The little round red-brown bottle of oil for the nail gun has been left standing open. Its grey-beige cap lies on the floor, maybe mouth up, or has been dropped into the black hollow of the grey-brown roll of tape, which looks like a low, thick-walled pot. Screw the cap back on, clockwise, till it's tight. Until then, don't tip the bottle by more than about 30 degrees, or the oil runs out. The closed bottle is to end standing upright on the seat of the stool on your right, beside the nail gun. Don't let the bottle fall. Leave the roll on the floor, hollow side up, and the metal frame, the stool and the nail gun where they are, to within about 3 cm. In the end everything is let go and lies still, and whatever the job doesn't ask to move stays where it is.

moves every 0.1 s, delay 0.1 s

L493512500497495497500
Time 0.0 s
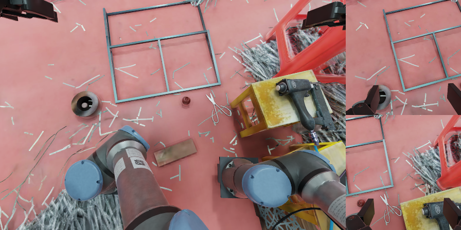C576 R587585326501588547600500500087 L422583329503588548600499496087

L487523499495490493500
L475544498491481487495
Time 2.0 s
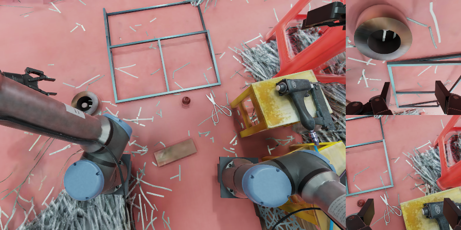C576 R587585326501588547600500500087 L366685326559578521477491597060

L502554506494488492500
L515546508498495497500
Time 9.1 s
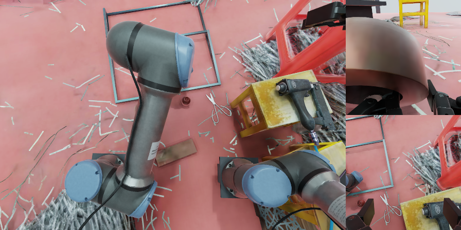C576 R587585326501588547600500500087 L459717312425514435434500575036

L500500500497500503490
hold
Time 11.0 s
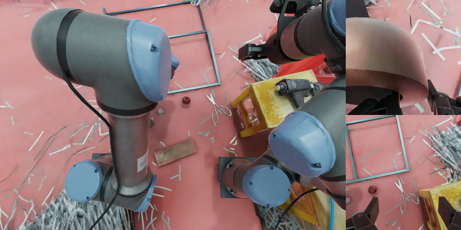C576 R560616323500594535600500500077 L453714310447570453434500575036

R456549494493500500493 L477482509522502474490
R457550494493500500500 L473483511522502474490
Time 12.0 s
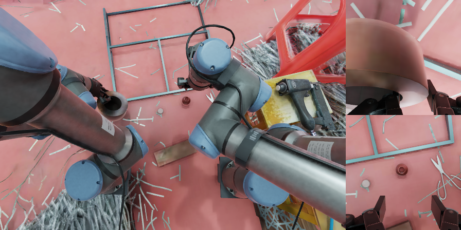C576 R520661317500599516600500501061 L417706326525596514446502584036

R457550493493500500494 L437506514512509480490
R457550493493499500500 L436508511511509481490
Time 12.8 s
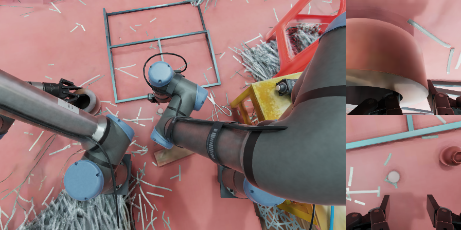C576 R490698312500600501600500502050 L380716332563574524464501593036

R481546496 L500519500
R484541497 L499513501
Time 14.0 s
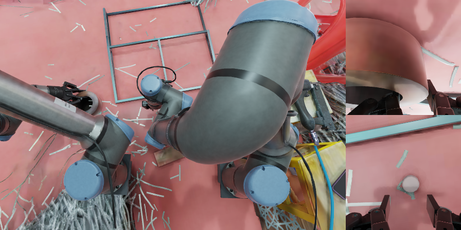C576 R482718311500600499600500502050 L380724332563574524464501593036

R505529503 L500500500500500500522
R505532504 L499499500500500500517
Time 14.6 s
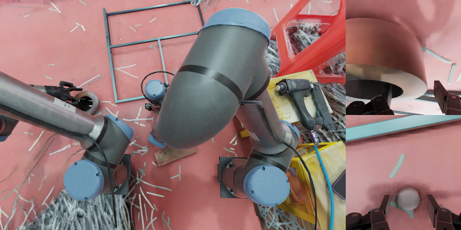C576 R483731312500600499600500502050 L378720331563574524464501593058

R501504500 L479471493
R500502500 L482475494
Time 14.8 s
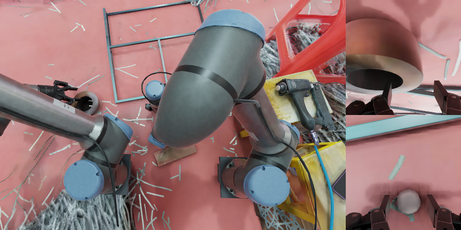C576 R483732312500600499600500502050 L374715330563574524464501593058

L490486497
L495493499
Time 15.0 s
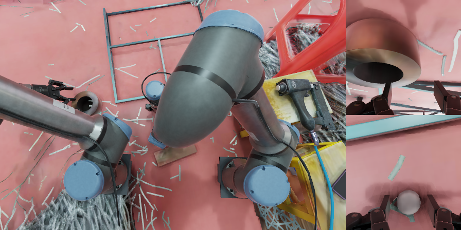C576 R483733312500600499600500502050 L371711329563574524464501593058

hold
hold
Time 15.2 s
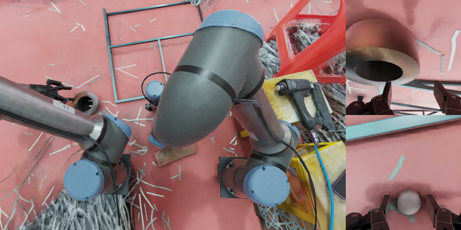C576 R483733312500600499600500502050 L370710328563574524464501593058

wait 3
R500500500500500500460 L498490500503503501500
R500500500500500500460 L496479499506506502500
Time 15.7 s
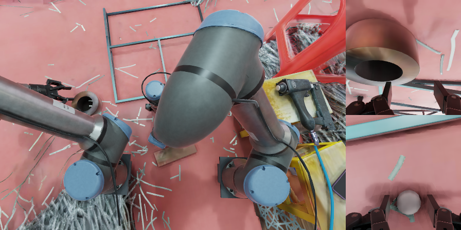C576 R483733312500600499600500502050 L370710328563574524464500593058

R500500500500500500460 L494461498511513503500
R500500500500500500465 L494451497513517503500
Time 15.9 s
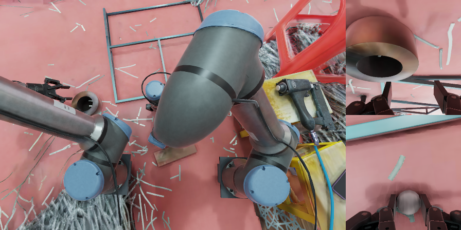C576 R483733312500600499600500502033 L370705328563574524469495595058

R500500500500500500469 L509455500519523504500
R500500500500500500469 L523465503523526504500
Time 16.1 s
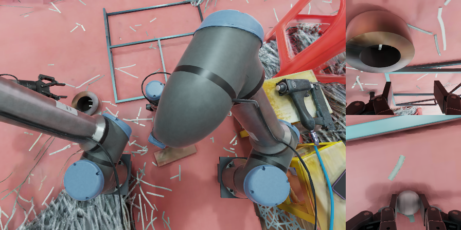C576 R483733312500600499600500502031 L369696328564573523481486597058

R501493500500500500469 L548481510529532503500
R502485500 L561489513532536503500
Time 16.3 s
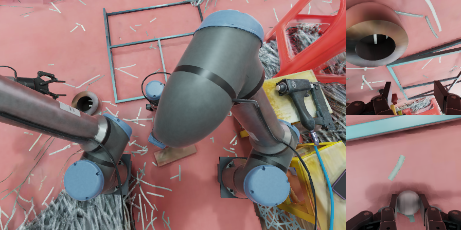C576 R483733312500600499600500502031 L374690328567571523499470595058

R503471500 L572497514534539503500
R503463500 L572498514535538503500
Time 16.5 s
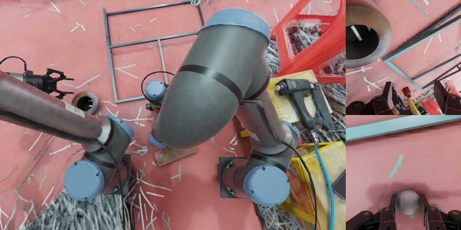C576 R484729312500600499600500502031 L386689331571568521522451585058

R503458501 L573500512535537502500
R504458501 L573501511536537502500
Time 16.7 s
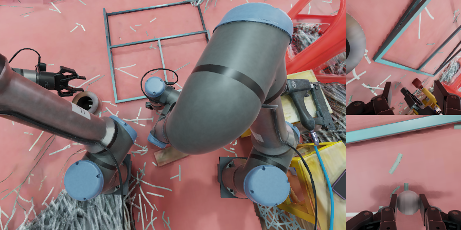C576 R484722312500600499600500502031 L400689333574565518541435564058

R508461503 L573504507537536502500
R511463504 L572506505537535502500
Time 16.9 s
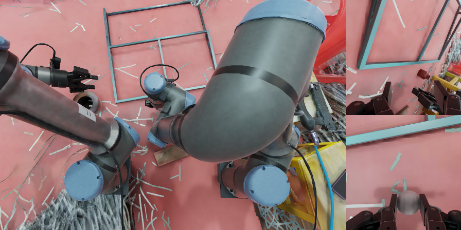C576 R485715312500600499600500502031 L413689335577562515554424536058

R518469508 L573508501538533500500
R523473511 L572509499538533500500
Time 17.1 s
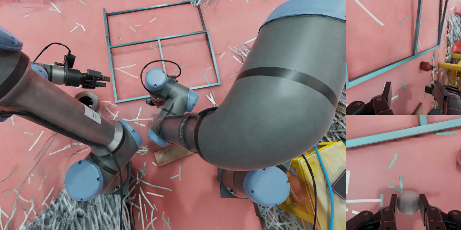C576 R487708313500600499600500502031 L426690336579559512560420504058

R533480516 L573512495539532498500
R538483518 L572515493538531498500
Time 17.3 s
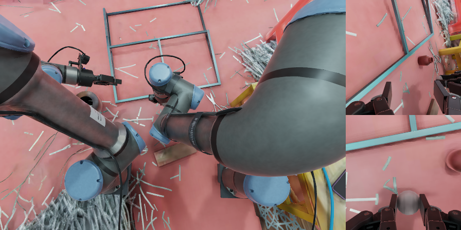C576 R492704316500600499600500502031 L440692336582557509557423471058

R543487520 L572517491539530496500
R543489519 L572517489539529496500
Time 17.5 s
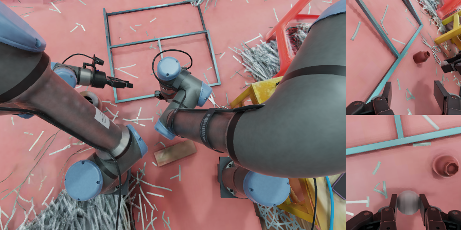C576 R499701319500600499600500502031 L453695335584554507547433443058

R539494516 L572517488539529496505
R535498513 L572517488539529496505
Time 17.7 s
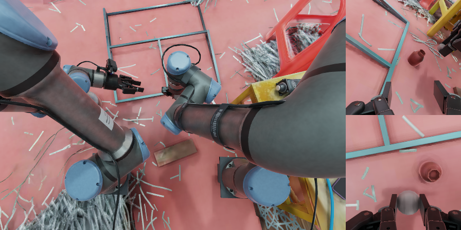C576 R507699323500600499600500502031 L466698333586550504533450420058

R528502508 L568520489536527497505
R524503506 L565523489532525497500
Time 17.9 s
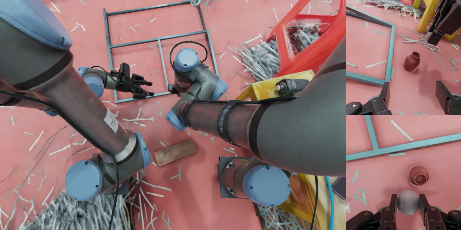C576 R513699325500600499600500502031 L479701331588548500515472405062

R515502503 L554530491522517498500
R510501502 L546535494515512498500
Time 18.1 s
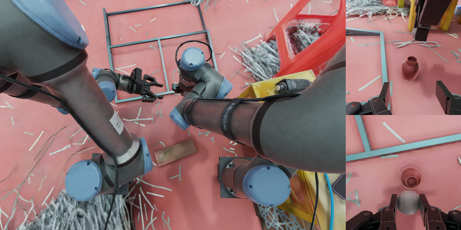C576 R517700326500600499600500502031 L491705329588547496500491400063

R504500500 L532537497506505499500
R502500500 L526536497502502499500
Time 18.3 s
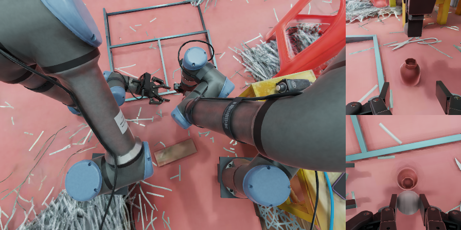C576 R518700326500600499600500502031 L498712328588547494494499400063

L515526498
L511518499
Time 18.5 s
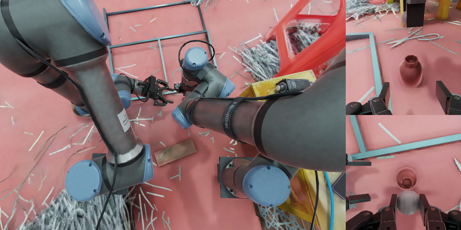C576 R519700326500600499600500502031 L503718328588547494493500400063

L505507500
L503504499
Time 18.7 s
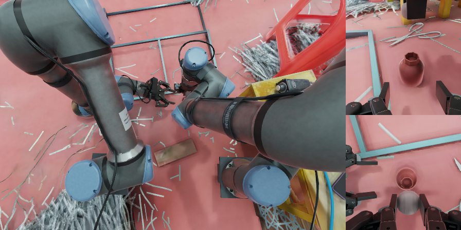C576 R519700326500600499600500502031 L504721328588546494493500400063

hold
hold
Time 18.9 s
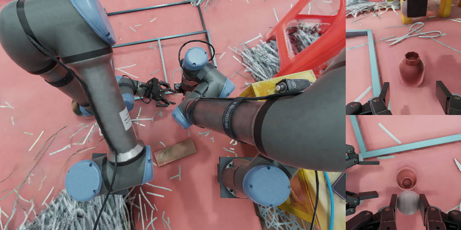C576 R519700326500600499600500502031 L504721328588546494493500400063

L510506498
L519510497
L529515496
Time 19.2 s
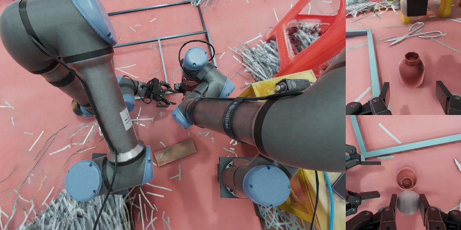C576 R519700326500600499600500502031 L506722327588546494493500400063

L531516496
L528515496
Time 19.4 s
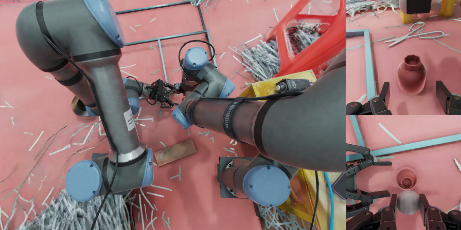C576 R519700326500600499600500502031 L512725327588546494493500400063

L523512497
L515508499
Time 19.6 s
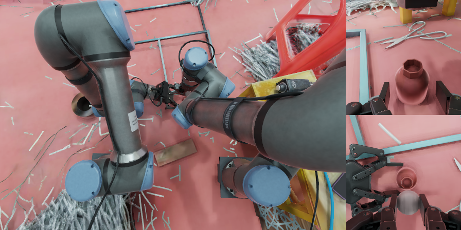C576 R519700326500600499600500502031 L517727326588546494493500400063

L511506499
L504503500
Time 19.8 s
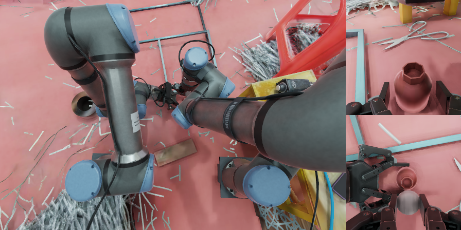C576 R519700326500600499600500502031 L519729326588546494493500400063

L502501499
hold
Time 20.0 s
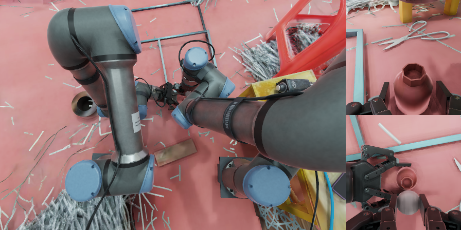C576 R519700326500600499600500502031 L520729326588546494493500400063

hold
R500509500 L500500501500500500460
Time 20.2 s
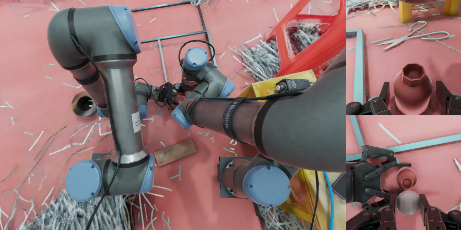C576 R519700326500600499600500502031 L520729326588546494493500400063

R501518500 L500500501500500500460
R501528499 L500500501500500500460
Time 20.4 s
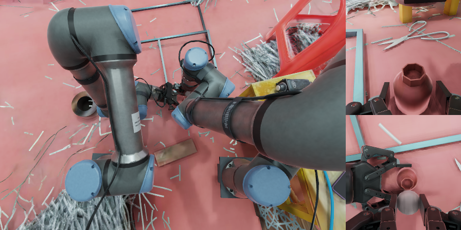C576 R519702326500600500600500502031 L520729326588546494493500400055

R501531499 L500500500500500500460
R501530499 L500500500500500500460
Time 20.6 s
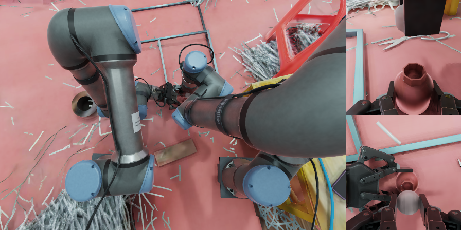C576 R519707326499600500600501502031 L520729326588546494493500400047

R501526500 L500500500500500500460
R501520500
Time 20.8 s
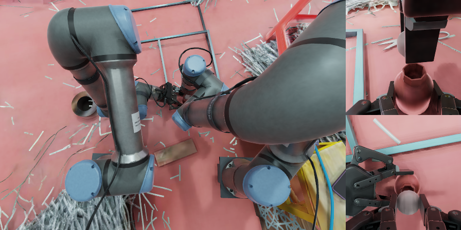C576 R519712326500600500600501502031 L520729326588546494493500400047

R500516500
R500510500
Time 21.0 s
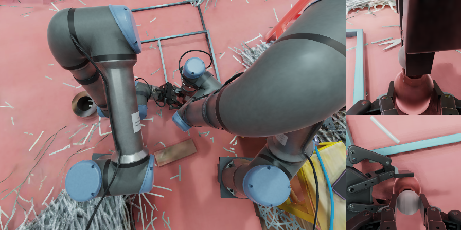C576 R519715326500600499600500502031 L520729326588546494493500400047

R500507500
R499503500
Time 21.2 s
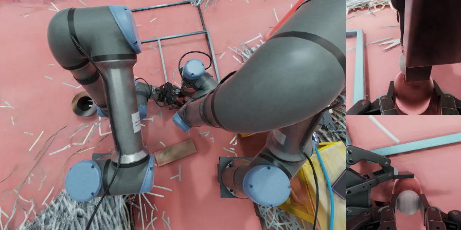C576 R519717326500600499600500502031 L520729326588546494493500400047

R500502500
hold
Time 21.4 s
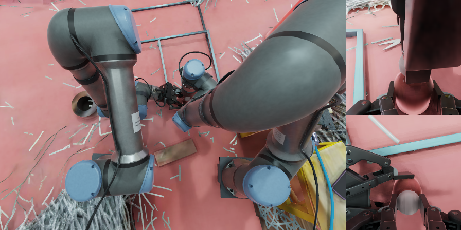C576 R519718326500600499600500502031 L520729326588546494493500400047

hold
R500502500
R500503500
R499503500
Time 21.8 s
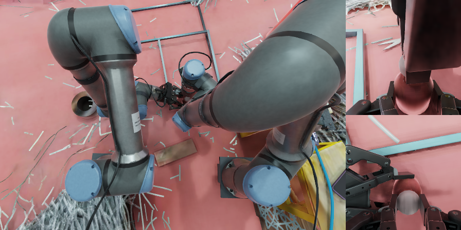C576 R519718326500600499600500502031 L520729326588546494493500400047

R499502500
R500503500
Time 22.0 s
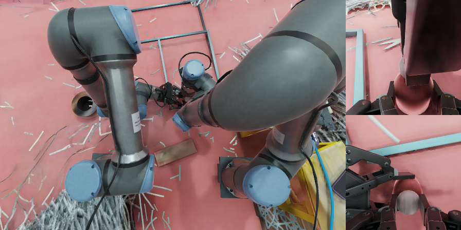C576 R519718326500600499600500502031 L520729326588546494493500400047

R500502501
R500502500
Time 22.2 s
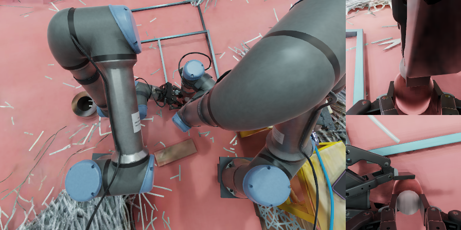C576 R519719326500600499600500502031 L520729326588546494493500400047

R500502500
R500503500
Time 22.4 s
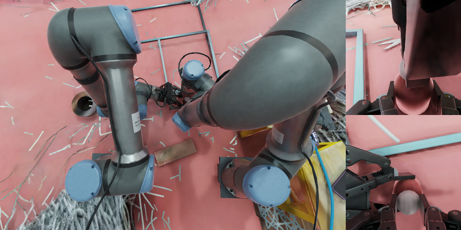C576 R519719326500600499600500502031 L520729326588546494493500400047

R500503500
R500503500
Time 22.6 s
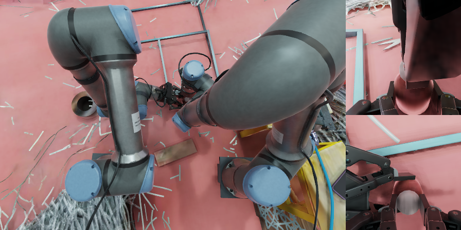C576 R519720326500600499600500502031 L520729326588546494493500400047

hold
R500502500
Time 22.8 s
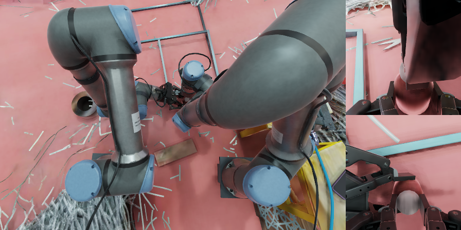C576 R519720326500600499600500502031 L520729326588546494493500400047

R500502500
R500502500
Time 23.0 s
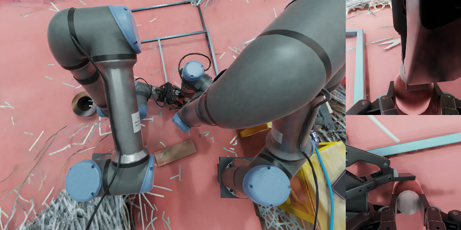C576 R519720326500600499600500502031 L520729326588546494493500400047

R500503500
R500503500
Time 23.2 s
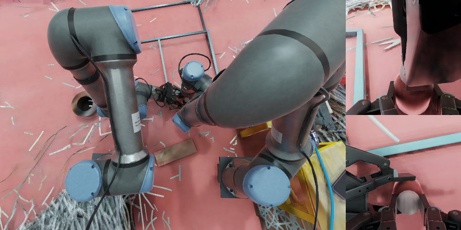C576 R519721326500600499600500502031 L520729326588546494493500400047

R500500500
R500500500
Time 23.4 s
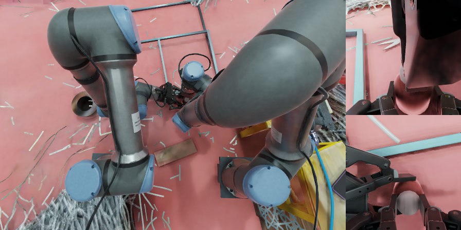C576 R519721326499600500600501502031 L520729326588546494493500400047

R500499500
hold
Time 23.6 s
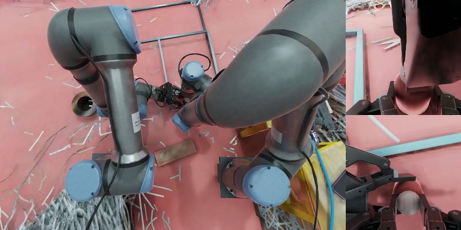C576 R519721326500600499600500502031 L520729326588546494493500400047

hold
R500499500500507500490
R500500500500514500490
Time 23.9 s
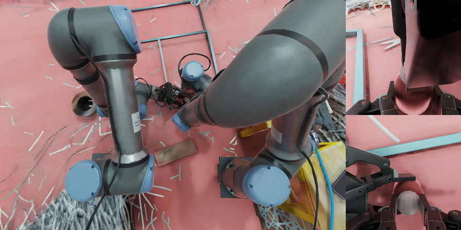C576 R519721326500600499600500501031 L520729326588546494493500400047

R500500500500524500490
R500501500500529500490
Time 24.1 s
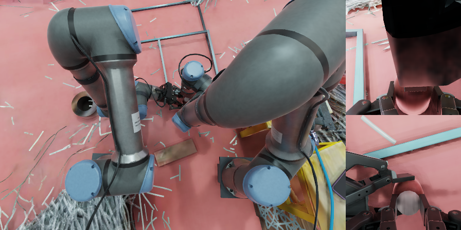C576 R519721326500600499600500490031 L520729326588546494493500400047

R500501500500535500490
R500501500500537500490
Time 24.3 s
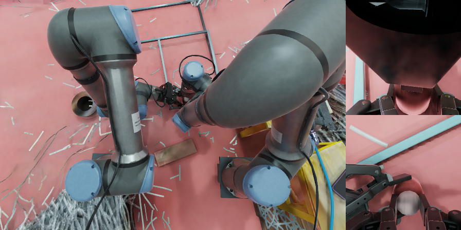C576 R519721326500600499596500471031 L520729326588546494493500400047

R500500500500500500490
R500500500500500500490
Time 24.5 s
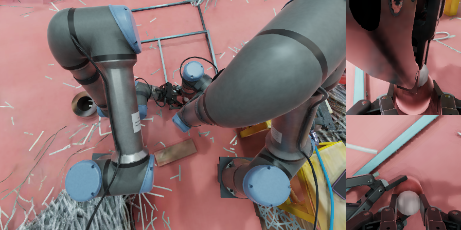C576 R519721326500600499588500453031 L520729326589546494493500400047

R500500500500497500490
R500500500500511500490
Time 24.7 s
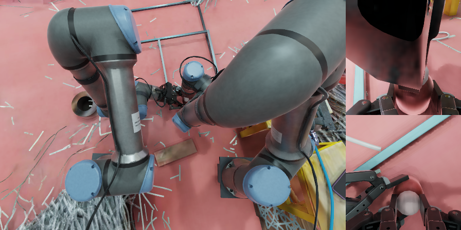C576 R519721326500600499591500458031 L520729326589546494493500400047

hold
R500500500500504500490
